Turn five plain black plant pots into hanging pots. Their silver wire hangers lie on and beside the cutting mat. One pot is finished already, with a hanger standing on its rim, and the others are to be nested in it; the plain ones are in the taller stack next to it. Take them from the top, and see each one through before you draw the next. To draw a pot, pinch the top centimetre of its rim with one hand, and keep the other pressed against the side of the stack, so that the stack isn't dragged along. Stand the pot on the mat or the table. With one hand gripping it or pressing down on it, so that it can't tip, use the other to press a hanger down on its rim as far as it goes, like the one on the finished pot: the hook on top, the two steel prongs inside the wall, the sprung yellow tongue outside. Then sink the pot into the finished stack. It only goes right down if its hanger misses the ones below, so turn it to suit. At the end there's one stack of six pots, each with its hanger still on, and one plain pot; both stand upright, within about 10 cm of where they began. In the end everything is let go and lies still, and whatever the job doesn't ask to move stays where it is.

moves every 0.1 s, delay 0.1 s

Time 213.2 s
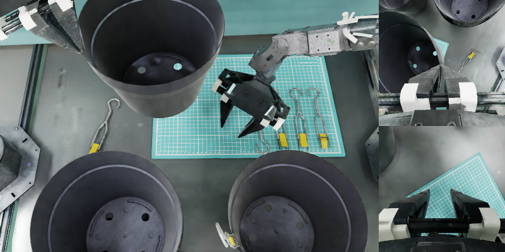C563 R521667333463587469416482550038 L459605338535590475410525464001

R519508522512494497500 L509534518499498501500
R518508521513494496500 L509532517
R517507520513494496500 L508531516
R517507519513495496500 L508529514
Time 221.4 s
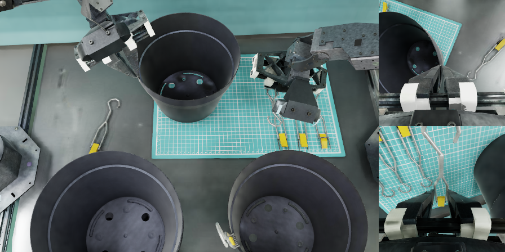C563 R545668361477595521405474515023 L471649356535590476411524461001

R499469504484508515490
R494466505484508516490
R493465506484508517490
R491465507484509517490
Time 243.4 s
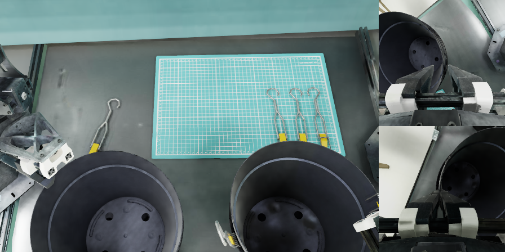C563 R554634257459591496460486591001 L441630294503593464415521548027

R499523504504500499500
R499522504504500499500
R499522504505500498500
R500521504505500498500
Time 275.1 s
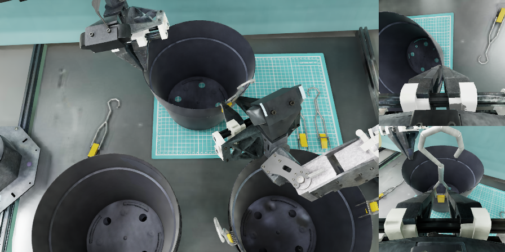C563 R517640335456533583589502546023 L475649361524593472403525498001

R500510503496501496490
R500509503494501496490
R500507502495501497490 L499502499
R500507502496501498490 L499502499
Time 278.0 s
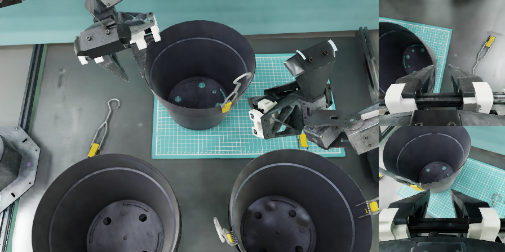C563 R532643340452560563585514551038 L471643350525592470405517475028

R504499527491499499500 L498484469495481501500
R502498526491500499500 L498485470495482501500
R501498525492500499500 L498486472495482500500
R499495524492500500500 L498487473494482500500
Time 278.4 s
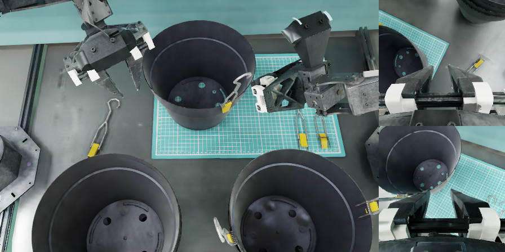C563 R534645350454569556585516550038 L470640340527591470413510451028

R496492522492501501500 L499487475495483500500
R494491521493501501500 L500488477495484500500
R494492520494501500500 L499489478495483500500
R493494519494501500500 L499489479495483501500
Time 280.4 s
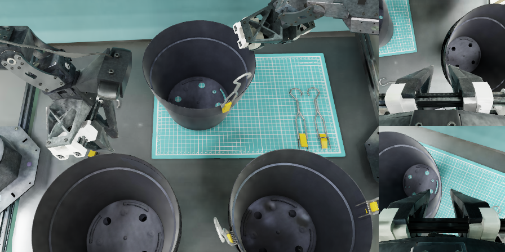C563 R531645374467588534591519537038 L466635311537591480492481402028

R496493505 L502496494499493499500
R496493504 L503496495500495498500
R495493504 L503495497500495498500
R495492504501499503500 L502495498499497498500
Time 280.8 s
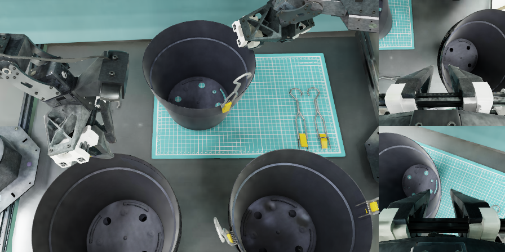C563 R531645374468589534591519537038 L465635309537591482502480402028

R497495503 L502495499
R498496502 L503495500
R499497501 L503494500
R499498500 L503494501
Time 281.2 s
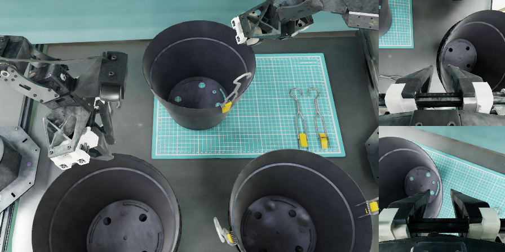C563 R530644375467588534591520537038 L465635309537591482503479402028

L503495501
L503496501
L502497500
L502497500
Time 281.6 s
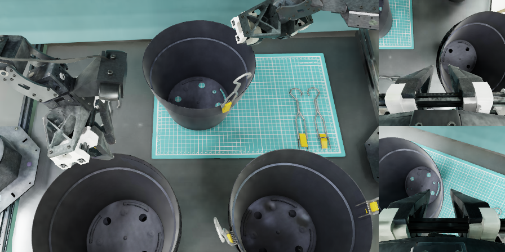C563 R530644375466588534591520537038 L466635309538591482503479402028

L501497500
hold
hold
hold
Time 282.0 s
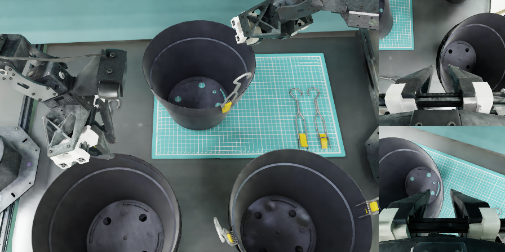C563 R530644375466588534590520537038 L466634309539590482503479402028

hold
R500504500
R498508501
R498514500
R499521500
R499519499
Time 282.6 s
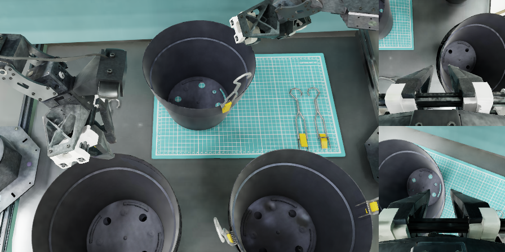C563 R529644375464587535590522538038 L466634309539590482503479402028

R500515499
R501511498
R502510498
R502509498
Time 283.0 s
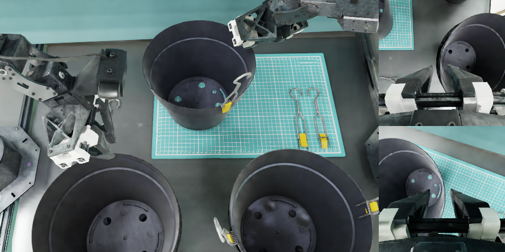C563 R528646376464587535590522538038 L466634309539590482503479402028

R502509498
R501507498
R501504498
R501502499
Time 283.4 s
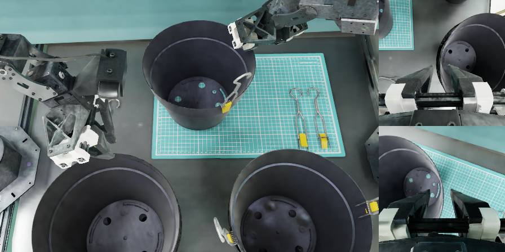C563 R529648376466587534590521537038 L466634309539590482503479402028

hold
R499501499501500501462
R499501499501500501462
R499500499500500500477
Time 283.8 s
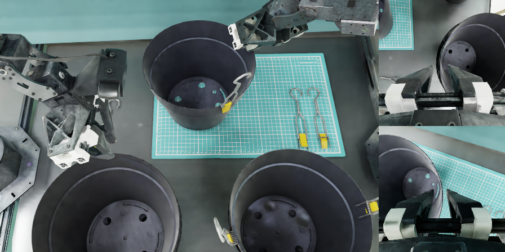C563 R529649376466587534591521537024 L466634309539590482503479402028

hold
hold
hold
hold
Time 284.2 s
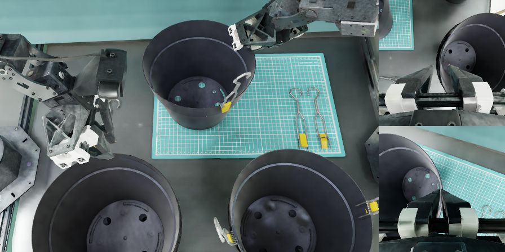C563 R529649375466587535591520537002 L466634309539590482503479402028

R499493500
R499487500
R500473498
R500461495
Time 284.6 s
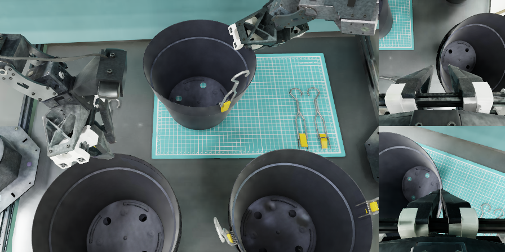C563 R530648375468589534591519536002 L466634309539590482503479402028

R504449483502499503499
R507442473502499503499
R509439465502498503499
R512438462501498503499
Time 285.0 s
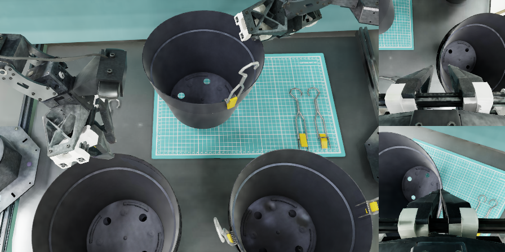C563 R531634368468589533591519538002 L466634309539590482503479402028

R513438461501497503499
R514439461501496503499
R514442464501494503499
R514446466501492502499
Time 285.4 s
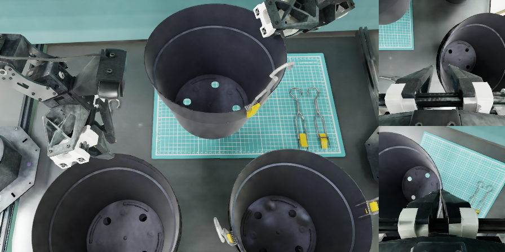C563 R536615354466588532589519542002 L466634309539590482503479402028

R511459475501492502500
R509468481501493502500
R505481490501496502499
R502489496
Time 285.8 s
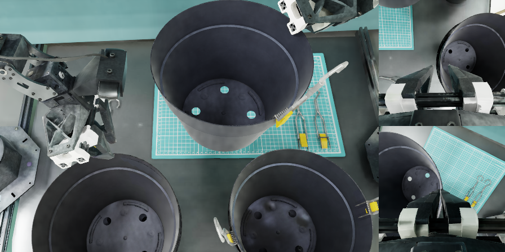C563 R539603345463588529585520549002 L466634309539590482503479402028

R500493500
R500494501
R500495501
R500495501
R500495501
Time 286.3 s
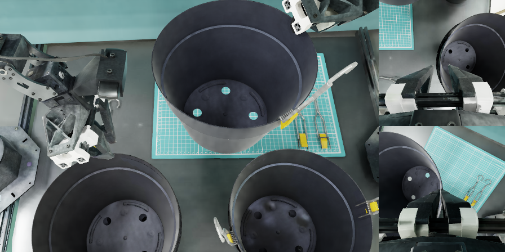C563 R539602344462588529584520550002 L466634309539590482503479402028

R499496501
R500498501
hold
hold
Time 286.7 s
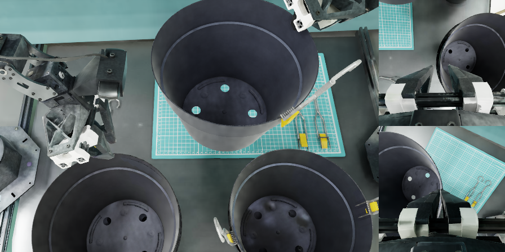C563 R539601344461587529584521551002 L466634309539590482503479402028

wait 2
R502497495500498499500
R504494490500496499500
R508491480500492499500
R512488473500489499500
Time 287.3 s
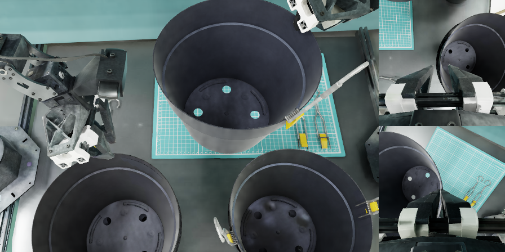C563 R540599342460587528582520553002 L466634309539590482503479402028

R514490466499487499500
R515493463499486499500
R516496463499485499500
R517501463499485498500
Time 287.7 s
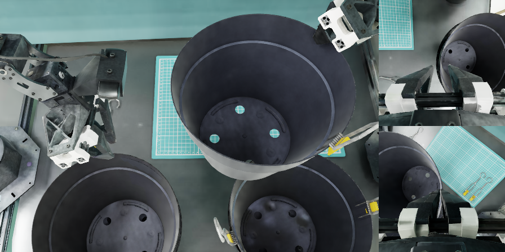C563 R545594331456587522573521566002 L466634309539590482503479402028

R517507464500485497500
R516511464500484496500
R514514467500483496500
R513516469500483496500
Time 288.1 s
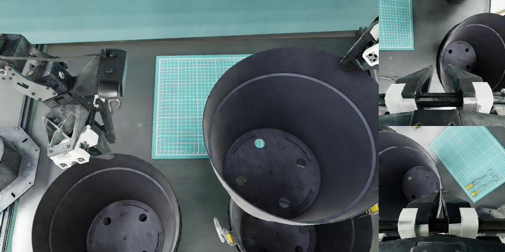C563 R550594319452587513558521578002 L466634309539590482503479402028

R511523474500486496500
R508528477501487496500
R504536486501492497500
R502541492501496497500
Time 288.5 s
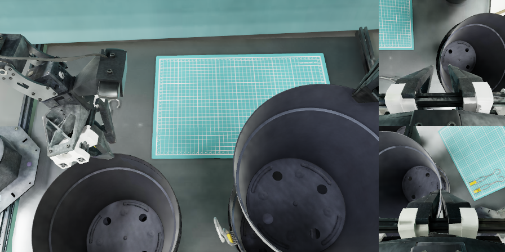C563 R554599310452588505545519587002 L466634309539590482503479402028

R501542497501499497500
R500542499501500497500
R500542499501500497500
R500543499501500497500
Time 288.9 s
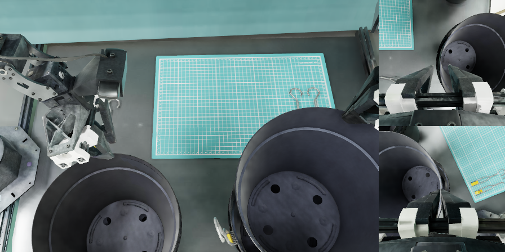C563 R555611309452588504542518589001 L466634309539590482503479402028

R500544499501501497500
R501544499501501497500
R501539499501501497500
R501534499501500497500
